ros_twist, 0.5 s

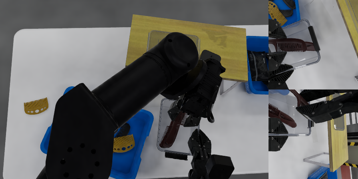R 406 -19 128, 81 -8 -57, -13 -99 -5, 4. L 444 45 184, -12 6 -99, -43 -90 0, 32. Camera 294 210 869, 33 -4 -94, 0 -100 4

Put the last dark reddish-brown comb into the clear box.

right_twist: {linear: {x: 0.000, y: 0.000, z: 0.000}, angular: {x: 0.00, y: 0.00, z: 0.00}}
right_gripper: {position: 0.000}
left_twist: {linear: {x: 0.002, y: -0.002, z: -0.120}, angular: {x: 0.01, y: -0.01, z: 0.00}}
left_gripper: {position: 0.019}
